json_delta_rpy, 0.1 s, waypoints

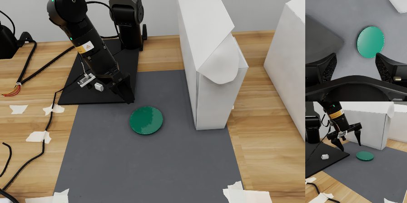R 291 6 64, 21 36 -91, 74 55 38, 74. Camera 636 122 446, -64 -8 -77, -2 100 -8

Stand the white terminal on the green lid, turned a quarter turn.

{"arm": {"position": {"x": -9.0, "y": -11.7, "z": 8.9}, "rotation": {"roll": -5.9, "pitch": -5.6, "yaw": 15.9}, "grip": 0.67}}
